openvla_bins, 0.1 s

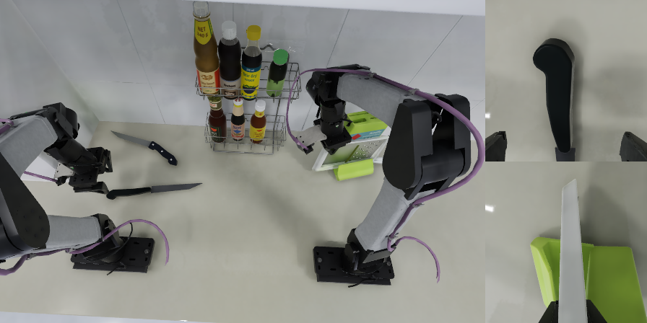R 261 -36 726, 26 57 78, -20 -76 62, 10. L -379 53 684, 9 50 86, -9 -86 50, 61. Camera 716, 3 -50 -86

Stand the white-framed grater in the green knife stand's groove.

128 129 130 128 128 128 0 128 128 128 128 128 128 173
